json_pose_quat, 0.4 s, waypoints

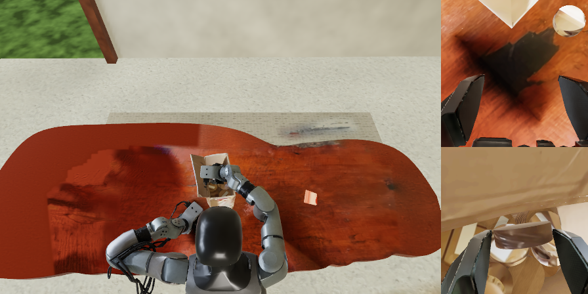R 408 56 126, 37 49 -79, 92 -6 39, 50. L 213 110 95, 43 -38 -82, -66 -75 0, 66. Camera -127 -7 1117, 57 2 -82, 2 -100 -2
{"right": {"position": [0.408, 0.056, 0.126], "rotation": [0.040, -0.653, -0.684, -0.323], "gripper": 0.050}, "left": {"position": [0.213, 0.110, 0.095], "rotation": [0.108, 0.891, -0.339, 0.283], "gripper": 0.066}}

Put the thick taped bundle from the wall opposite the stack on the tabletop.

{"right": {"position": [0.400, 0.050, 0.147], "rotation": [0.053, -0.651, -0.686, -0.320], "gripper": 0.041}, "left": {"position": [0.213, 0.111, 0.095]}}
